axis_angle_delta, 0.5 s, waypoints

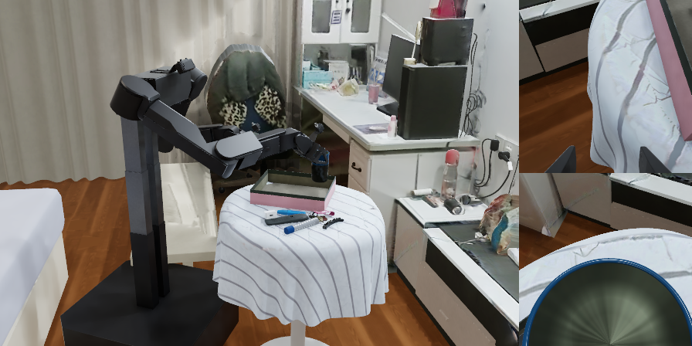R 558 201 152, 46 62 -63, 79 -61 -2, 66. L 274 342 92, 87 2 -50, 2 -100 -1, 35. Camera 993 -1662 788, -32 88 -34, 94 34 0

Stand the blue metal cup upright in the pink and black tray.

right position: -0.1 2.2 -4.0; rotation: -0.28 -0.20 0.94 2.6; gripper: 2.5
left position: 0.0 0.0 0.0; rotation: 0.41 -0.48 0.78 0.1; gripper: 3.5
